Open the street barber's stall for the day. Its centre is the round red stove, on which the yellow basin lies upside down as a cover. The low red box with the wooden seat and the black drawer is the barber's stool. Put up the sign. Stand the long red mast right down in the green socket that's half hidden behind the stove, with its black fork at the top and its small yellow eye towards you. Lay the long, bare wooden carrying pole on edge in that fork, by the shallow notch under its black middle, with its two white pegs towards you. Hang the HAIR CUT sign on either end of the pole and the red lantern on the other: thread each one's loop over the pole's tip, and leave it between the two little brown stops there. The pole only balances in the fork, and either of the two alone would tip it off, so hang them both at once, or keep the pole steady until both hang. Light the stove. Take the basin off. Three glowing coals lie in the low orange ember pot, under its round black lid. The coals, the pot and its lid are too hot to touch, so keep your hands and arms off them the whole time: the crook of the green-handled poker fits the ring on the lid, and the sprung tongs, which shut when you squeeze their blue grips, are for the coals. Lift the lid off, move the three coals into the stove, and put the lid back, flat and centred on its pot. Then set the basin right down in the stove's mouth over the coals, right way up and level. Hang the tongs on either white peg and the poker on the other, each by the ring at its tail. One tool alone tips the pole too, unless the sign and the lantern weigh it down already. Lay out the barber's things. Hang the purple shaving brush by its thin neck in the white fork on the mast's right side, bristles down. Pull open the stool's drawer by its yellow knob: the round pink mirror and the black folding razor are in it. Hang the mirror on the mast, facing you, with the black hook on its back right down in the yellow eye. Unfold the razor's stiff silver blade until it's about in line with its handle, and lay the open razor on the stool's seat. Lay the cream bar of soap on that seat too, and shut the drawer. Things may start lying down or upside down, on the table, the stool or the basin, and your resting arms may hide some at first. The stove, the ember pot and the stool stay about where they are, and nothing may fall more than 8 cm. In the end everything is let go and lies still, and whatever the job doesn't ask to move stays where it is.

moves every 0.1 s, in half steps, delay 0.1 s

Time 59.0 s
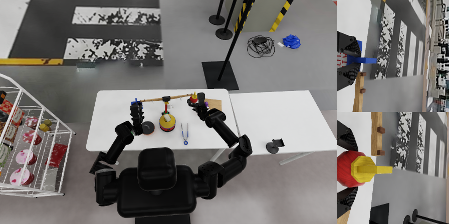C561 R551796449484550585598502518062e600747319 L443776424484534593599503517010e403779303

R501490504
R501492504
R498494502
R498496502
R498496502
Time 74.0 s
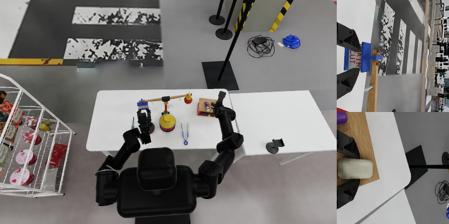C561 R608825452526571565593500463038e586749332 L457774409484533593599502516030e410784298

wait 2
R500500500502500500516
R500500500502500500516
R500502500500500500514
R500500500500500500508
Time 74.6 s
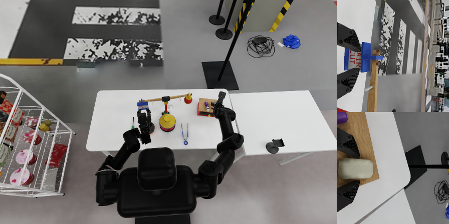C561 R609825452526571565593500463047e586749331 L457774409484533593599502516030e410784298

hold
R496500501
hold
hold
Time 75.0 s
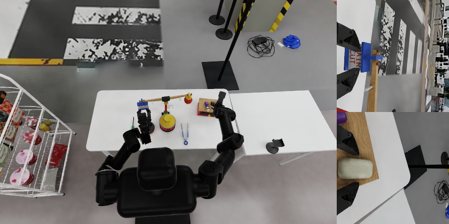C561 R609825452526571566593500463052e587749330 L457774409484533593599502516030e410784298

R489474476
R479446451
R462442455496484501500
R443454465490470502500
R443468484488464501500
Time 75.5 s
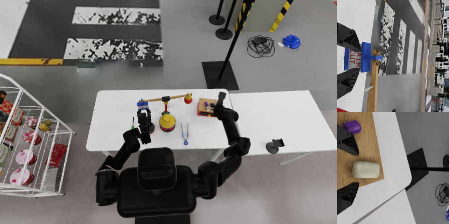C561 R601816443520574564596500471052e596748323 L457774409484533593599502516030e410784298

R452474496488464501500
R473486500494480499500
R484488499494484499500
R475494497492478500500
